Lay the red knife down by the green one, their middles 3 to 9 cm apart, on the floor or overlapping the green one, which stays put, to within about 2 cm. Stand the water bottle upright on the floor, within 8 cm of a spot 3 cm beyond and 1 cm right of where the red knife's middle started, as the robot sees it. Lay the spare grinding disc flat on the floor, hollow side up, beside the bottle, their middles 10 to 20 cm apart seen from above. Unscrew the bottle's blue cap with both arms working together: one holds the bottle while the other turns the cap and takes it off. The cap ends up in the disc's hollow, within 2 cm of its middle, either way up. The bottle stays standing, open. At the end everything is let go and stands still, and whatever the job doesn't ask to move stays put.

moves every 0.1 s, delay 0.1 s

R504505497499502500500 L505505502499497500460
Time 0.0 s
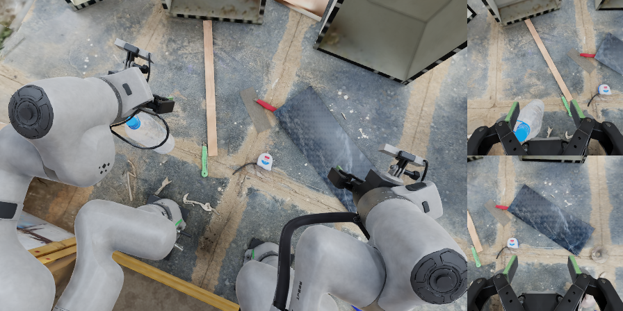C582 R568658259515589543594501465085e503612125 L440655311516588545593501464085e405611165

R508510494498503501500 L511510503498495501460
R514518490497505501500 L520517507497492502461
R517521489497507501500 L523520509496490501470
R519522488497507501500 L524522509495491502480
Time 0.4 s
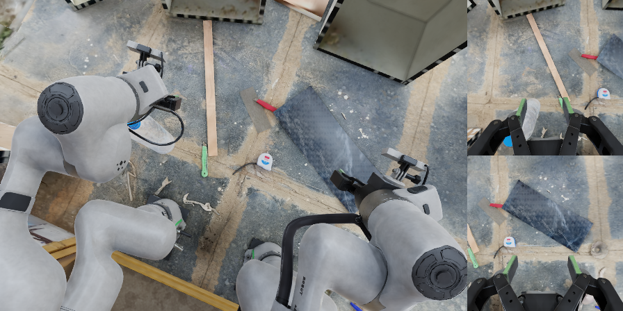C582 R572664256516591539592501460085e502611127 L445661312511590543596501473058e408607168

R519522488497507501500 L524520509495491501490
R519521488497507501500 L525519509495491501500
R518521488497507501500 L524520510494492501500
R518521488497507502500 L524520510494493501500
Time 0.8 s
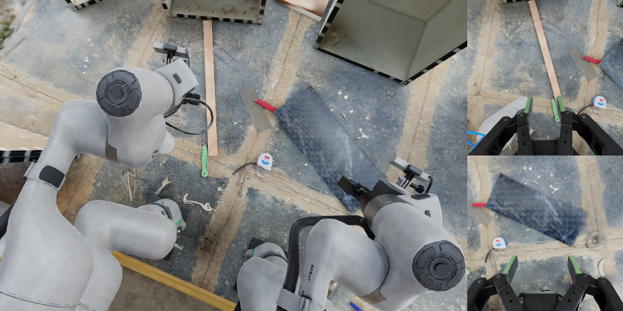C582 R580673250518593533587501450085e499607131 L456670315505593536599501485042e415597179

R519520488497507502500 L525518511494493501500
R520520488497506502500 L525519510494493501500
R519520487497506501500 L525519510493494500500
R519521487497507502500 L525519510493495500500
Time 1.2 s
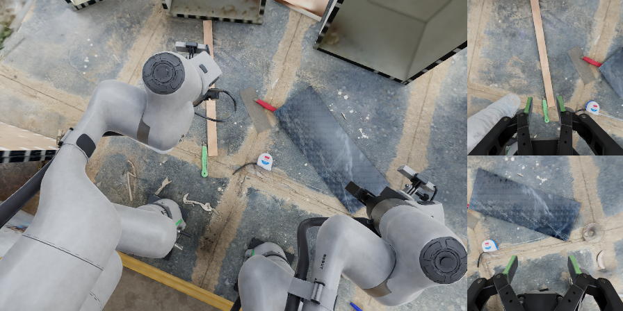C582 R587681245518595526581501442085e499602138 L466679319500596527600501495042e422590193

R519521488498507502500 L526518511493496500500
R521520488498506502500 L526518510493496500500
R521519487497506502500 L525518510493495500500
R520519486497507502500 L525518510494494500500
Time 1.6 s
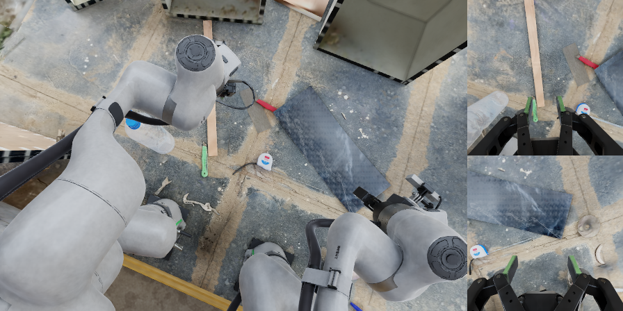C582 R595690240517596521575501434085e502597146 L476687323499599517600500502042e427586210

R520519487497507502500 L527518510494493500500
R519519487498507502500 L526518510494492500500
R520519487498507502500 L525518510495492500500
R520519487497506502500 L526518509496490500500
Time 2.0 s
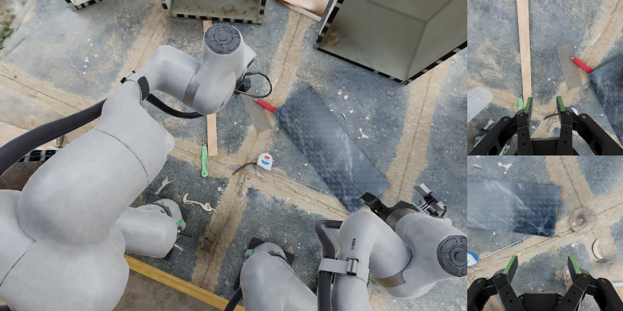C582 R603698234515598515568501426085e508591154 L487696327499600508599500513042e431585226

R520520487497506502500 L526518508496489500500
R520519488498507502500 L526518508496488500500
R520520486498507502500 L526518509497487499500
R519520486498507503500 L527518508498487499500
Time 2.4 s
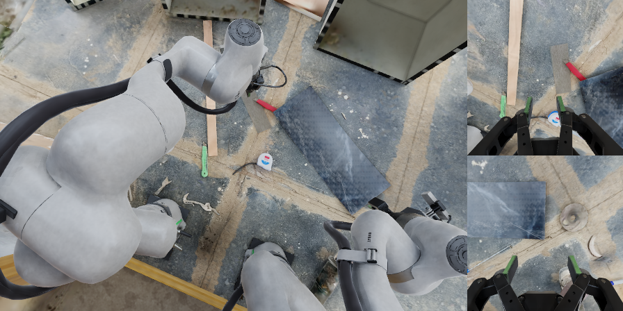C582 R611707228513599510560501420085e516587164 L498704330499600502595500531042e435588241

R520519487498507503500 L528518507498486499500
R520519488498506503500 L527519507498484500500
R519520488498506502500 L527519508499483500500
R518522488499507503500 L527520508499484499500
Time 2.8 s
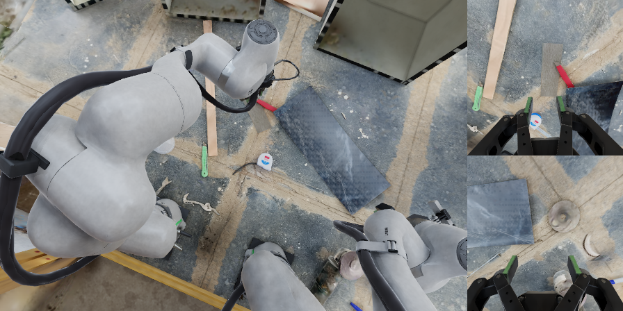C582 R619715222509599506551500414085e527585173 L509712333501600498586500552042e439592253

R518522488499507503500 L526520507499484499500
R517523489498506503500 L524523507499483499500
R515524491498506503500 L523524506499483499500
R508515496499504502500 L513514504499491499500
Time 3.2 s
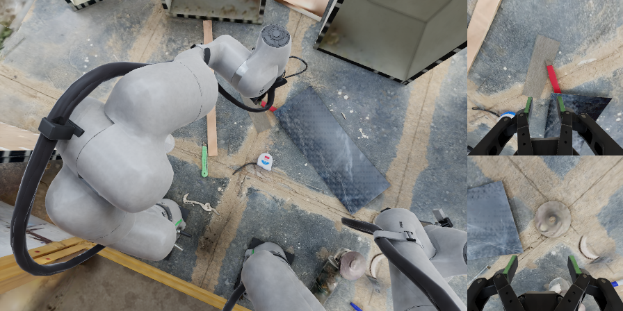C582 R625725217505600502542500409085e538585182 L519721335503600497570500572042e443598262

R507513497500503501500 L509513504500493499500
R505514497500504502500 L508513504500490499500
R507519495499504502500 L512519502499491498500
R507511499 L508512502499495499500
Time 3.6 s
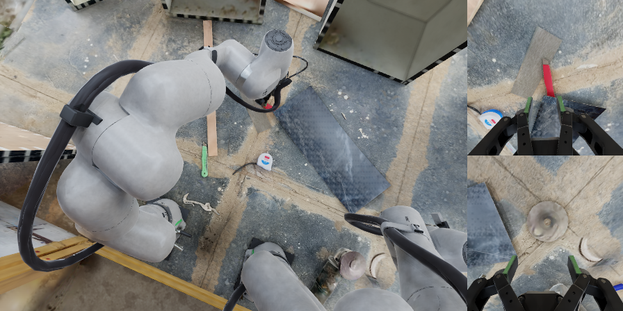C582 R628731215502600501537500407085e544587188 L524728336505600496559500581042e446602266

R503506501500502500500 L503507503499496499500
R500507499501503501500 L502507501500496499500
R501510499 L504510500500496499500
R503509500500501501500 L504510500500497499500
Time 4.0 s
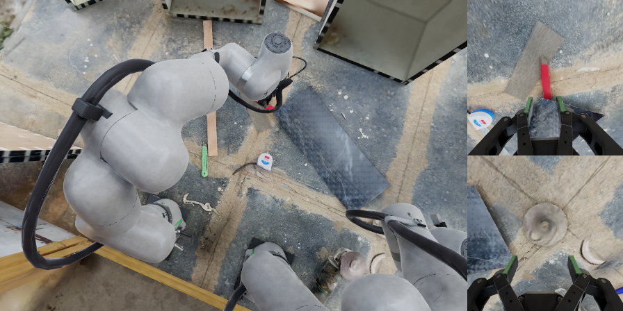C582 R629735215501600501534500406085e548588192 L525732337507600495554500584042e448604269

R502507501 L502507500499497499500
R501507499499502501500 L502506501499497499500
R501507499 L503507501500497499500
R502506500 L504506501
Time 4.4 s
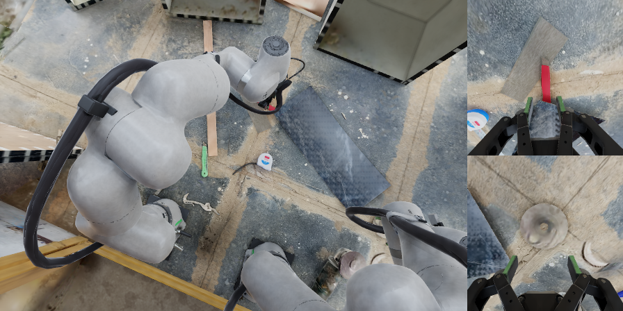C582 R629738215500600500532500405085e551590195 L526735337508600495550500587042e449606270

R502503501 L502504501
hold
hold
hold
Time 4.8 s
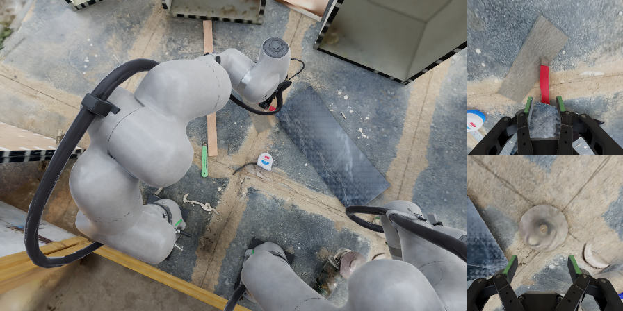C582 R630739215500600500531500405085e552590196 L526736337509600495549500587042e449606271

hold
R499506499 L501506500500499500500
R499512499 L501511501
R499518500 L501518501
R500518501 L500517501
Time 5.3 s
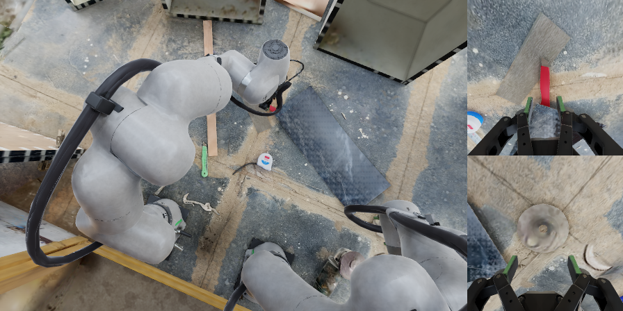C582 R629742214500600500531500405085e554591198 L526739337509599495548500588042e450608272

R501515501 L500515501
R501508500 L501507501
R502506500 L501506501
R502506501 L500507501
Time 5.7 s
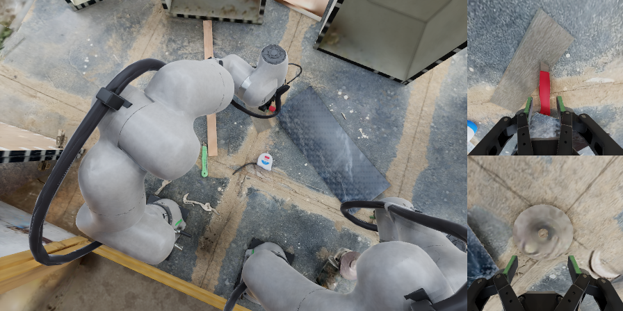C582 R629748214500600500531500405085e558594202 L526745337509599495548500588042e452610275

R503508500 L500509501
R503508501 L500508501
R503507501 L500506500
R502507501 L500507500
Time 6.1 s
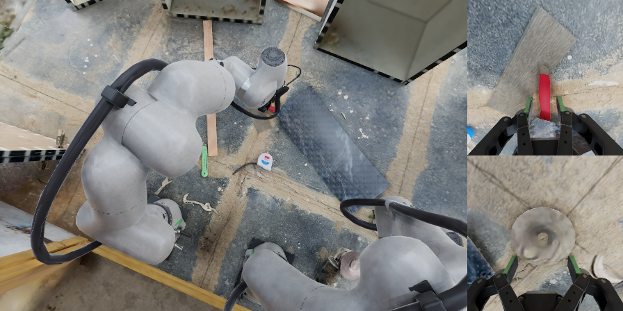C582 R630751215500600500531500405085e560596204 L526748337509599495548500588042e452612276

R502505500 L500506500
R502502500 L500503501
hold
hold
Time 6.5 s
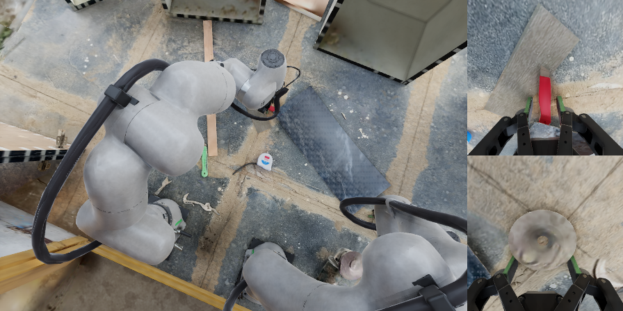C582 R630753215500600500531500405085e562597205 L526749337509599495548500588042e453613276

hold
hold
R500499500500501500474 L500500500500500500460
R500499500500501500474 L500499500500500500460
R500499500500500500477 L500499500500500500461
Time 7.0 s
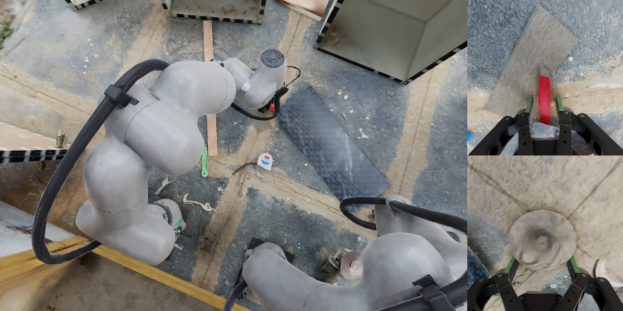C582 R630753215500600500531500405082e562597204 L526749338509599495548500588034e453613276

R500499500500500500478 L500499500500500500471
R499487501500500500478 L494498504500500500477
R499475502500500500478 L487497508500500500477
R494466506 L481497511499500500477
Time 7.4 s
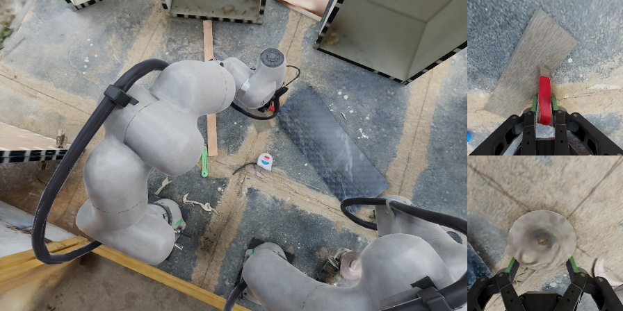C582 R631750215500600500531500405081e560595203 L525749339509600496548500588022e452613276

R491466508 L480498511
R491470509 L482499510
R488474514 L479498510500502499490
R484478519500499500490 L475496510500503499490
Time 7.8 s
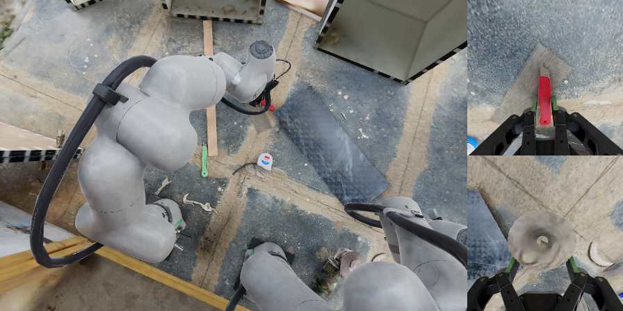C582 R628736219500600500531500405081e549589195 L517749344508600495548500588022e449612277

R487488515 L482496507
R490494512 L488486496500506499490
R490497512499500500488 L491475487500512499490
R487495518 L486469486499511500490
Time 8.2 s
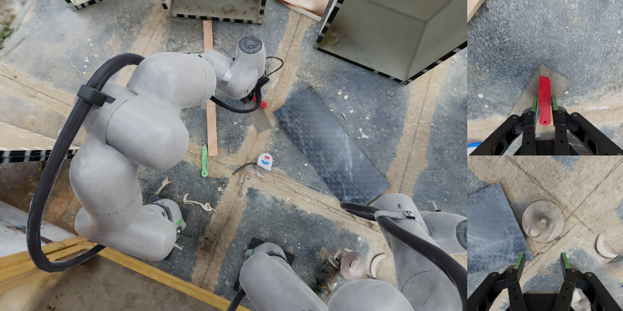C582 R623731226500600500532500405061e544587191 L510745345508600495555500583022e445609276

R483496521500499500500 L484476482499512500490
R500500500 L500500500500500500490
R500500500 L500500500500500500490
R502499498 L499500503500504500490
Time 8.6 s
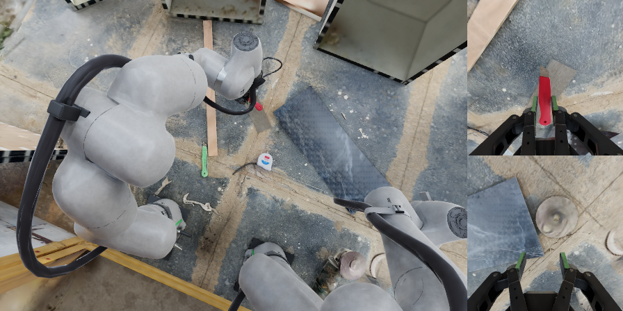C582 R619730230500600500533500406060e542587190 L506738341507600494562500578022e441602270

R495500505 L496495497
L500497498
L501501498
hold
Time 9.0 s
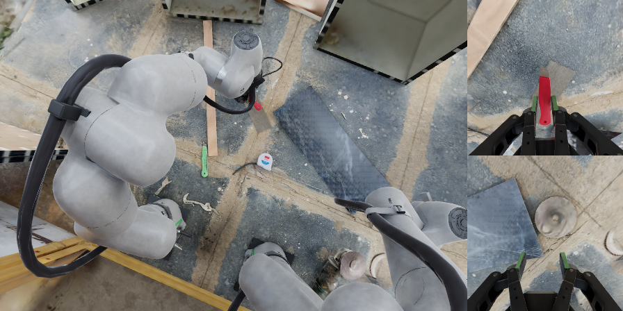C582 R619730231500600500533500406060e542587190 L505737341507600494564501577022e441602270

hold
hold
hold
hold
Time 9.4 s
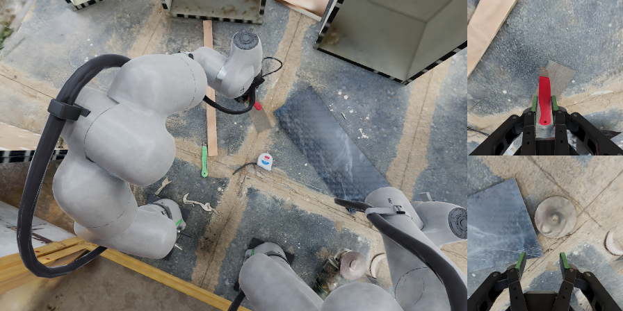C582 R619730231500600500533500406060e542587190 L505737341507600493564501577022e441603270

hold
hold
R502500499500497500526 L497497493500503500490
R503500498500494500526 L494494487500506500490
R505501496500490500524 L488490477500510500490
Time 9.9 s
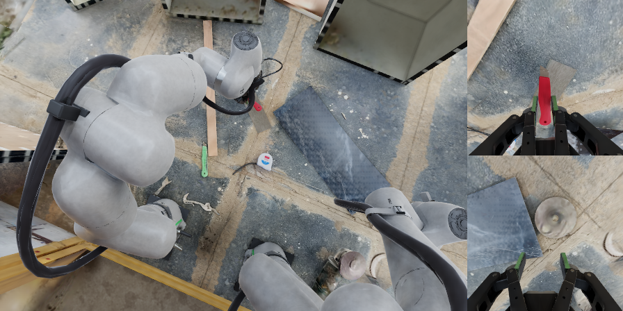C582 R619730231500600500536500407066e542587190 L505737340507600493567501574022e441602269

R507502495500487500515 L485488472500512500490
R508503494500486500507 L484490469500513500490
R507503494500487501500 L485492470500513500490
R507502495500487501500 L485495470500513500490
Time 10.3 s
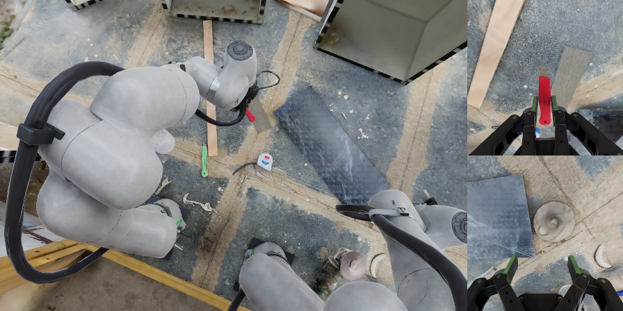C582 R622730228501600500554500416085e543587190 L499733328505600492580501561022e438595260

R507502495500487500500 L484496470500514500490
R507503495500487500500 L484496470500514499490
R506504494500487500500 L484497470500514499490
R507504494500487501500 L485498470501514500490
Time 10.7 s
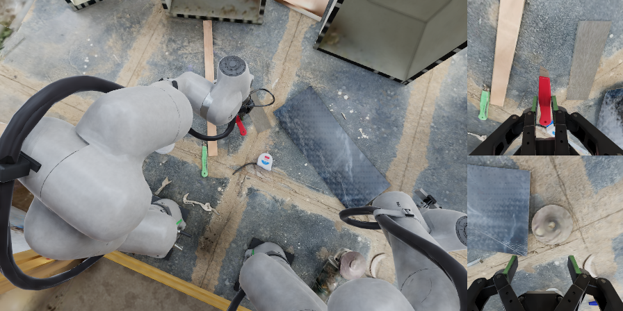C582 R624731226501600500570499428085e545587191 L493731315504599490591501542022e436590250

R508503495500486501500 L485498469500514500490
R507503495500486501500 L486498469500513500490
R507504495500487500500 L485498470500513499490
R506505495501487500500 L486498469500514500490
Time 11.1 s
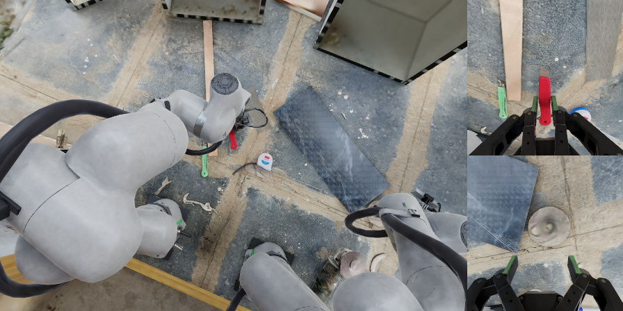C582 R627732224500600500583500445085e546588193 L487731303502599490598501522022e435587238

R507506495501487500500 L487498468500513500490
R507507495500487501500 L488497468500513500490
R508507495500487500500 L488498468500513499490
R507509496500487500500 L488499468500513500490
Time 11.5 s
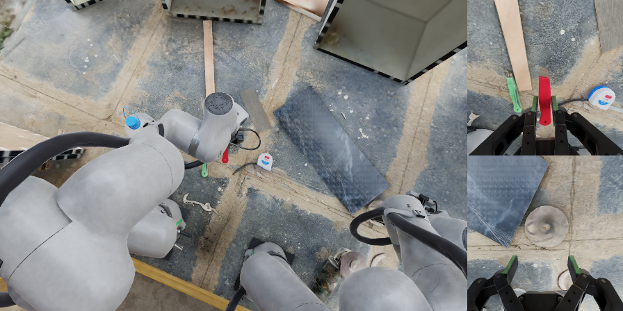C582 R629734221500600500593500463085e549589194 L482731289500599489600500501022e434585225

R507510495500486500500 L488501468500512500490
R506517497500489501500 L490508471500511500490
R505522498500493500500 L490515474500510499490
R503524500500497500500 L493522483500507499490
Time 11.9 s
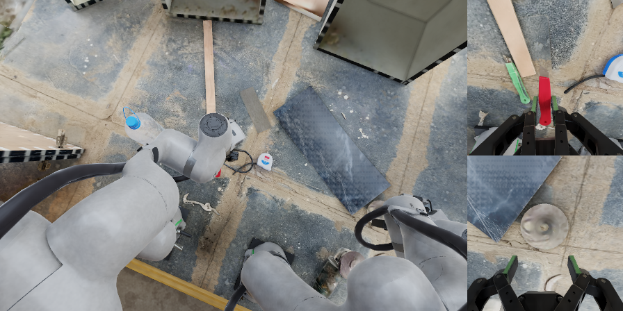C582 R631739219500600500598500480085e553591198 L477733276498599489598501483022e432585216

R501520502 L497522489500504499490
R501515502 L500520494500503500490
R502509501 L500511497
R501509501 L499508499
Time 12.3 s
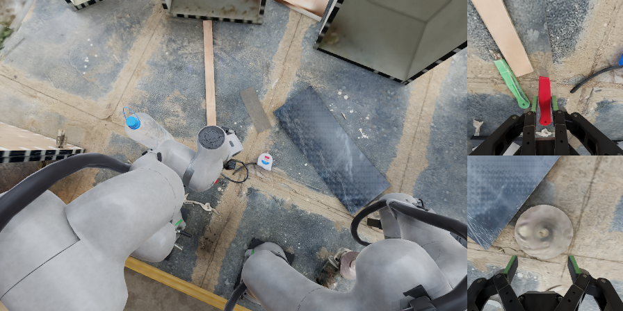C582 R632747219500600499598500481085e558594203 L476741272498599489597500476022e434585223

R501509502 L499508500
R501510502 L500511499
R501509502 L500510500
R501507502 L500507500
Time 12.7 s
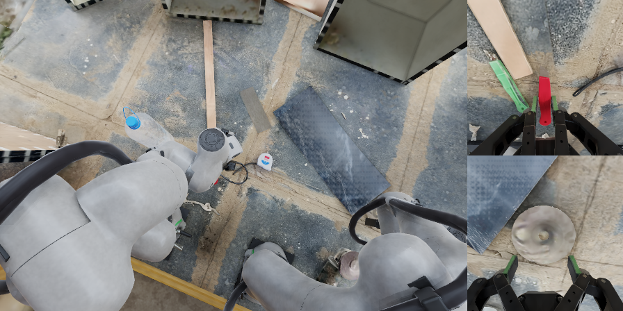C582 R632750219500600499598500481085e561596205 L476745271497599490597500476022e436586228

R501505501 L501504500
R501504502 L501504500
R501504505 L500506500
R501504505 L500507500
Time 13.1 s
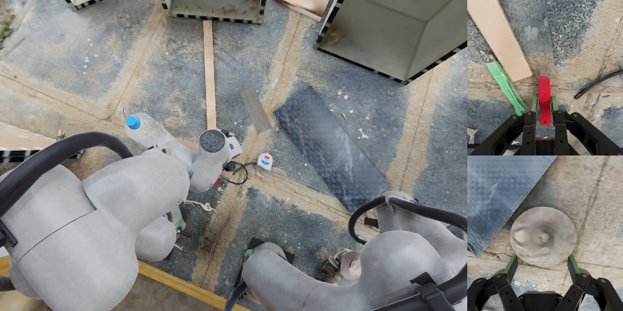C582 R632751219500600500598500481085e562597205 L476747271497599490597500476022e437586231

R502503503 L501504501
R501502501
hold
R500502501
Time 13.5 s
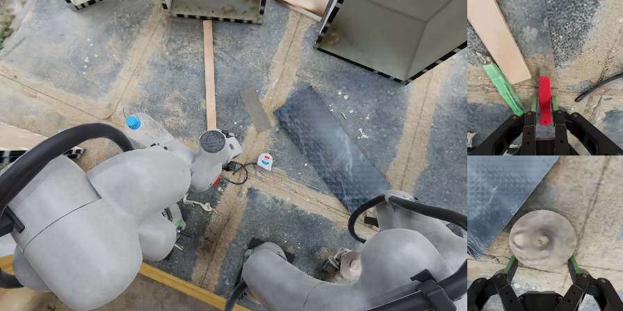C582 R632752220500600500598500481085e562597206 L476749271498599490597500476022e437587234

R500502502
hold
hold
hold
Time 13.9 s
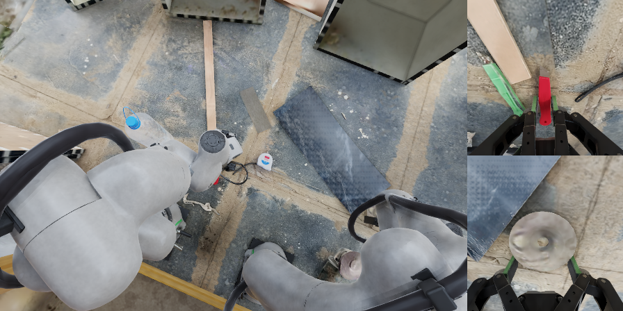C582 R632752220500600500598500481085e562598206 L476749271497599490597500476022e437587234

hold
R500500500500500500474 L499499500500501500522
R500499500500499500474 L499499500500501500522
R499499500500499500476 L500498500500500500522
R499499500500500500477 L500498499500500500514
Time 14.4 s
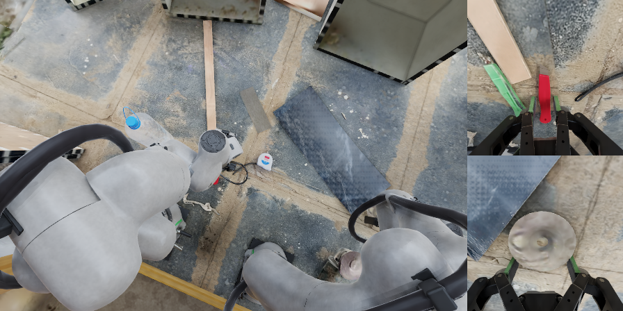C582 R632752220500600500598500482083e562597206 L476748271497599490597500476034e437586232

R498486501500500500477 L500486499500500499505
R497474502 L500475499
R489459510500502500490 L499457499
R482456517500503500490 L497450499
